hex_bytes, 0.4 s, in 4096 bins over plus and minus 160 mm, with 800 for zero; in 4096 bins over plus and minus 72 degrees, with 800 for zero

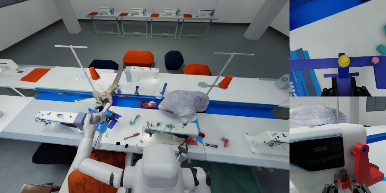R 368 1076 306, 53 -5 85, 85 3 -53, 23. L -360 1028 570, 25 82 51, 90 -1 -44, 26. Camera 1210, 0 77 64, 100 1 0

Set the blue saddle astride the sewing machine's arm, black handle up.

800800800800800800AE27FE7E97827FF8187DDCE7
